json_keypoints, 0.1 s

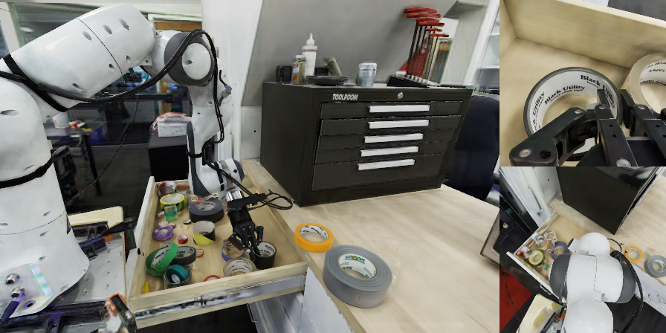R 493 4 -102, 3 -79 -62, -100 -8 5, 13. Camera 177 -537 448, 44 82 -36, 88 -47 2
{"arm": {"points": [489.5, 98.0, -28.0, 509.5, 5.0, -103.0, 477.0, 2.3, -101.2]}}

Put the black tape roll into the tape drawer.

{"arm": {"points": [501.0, 100.5, -39.3, 519.0, 7.3, -113.4, 499.0, 5.5, -113.4]}}
